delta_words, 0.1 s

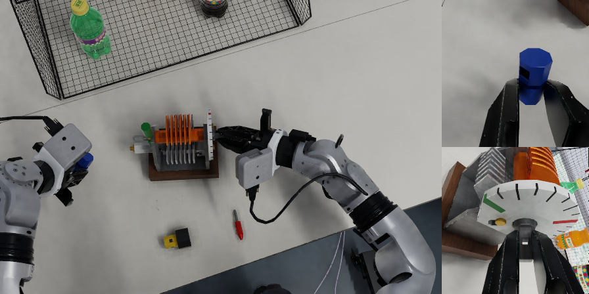R 2 804 286, -89 31 34, -3 -78 63, 10. L -237 836 240, 29 88 38, 70 7 -71, 20. Camera 917, 0 95 31, 100 0 0

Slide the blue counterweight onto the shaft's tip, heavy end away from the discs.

R right 0 close 10 L right 37 up 15 away 18 tipnear 3 ccw 8 tipright 20 close 20
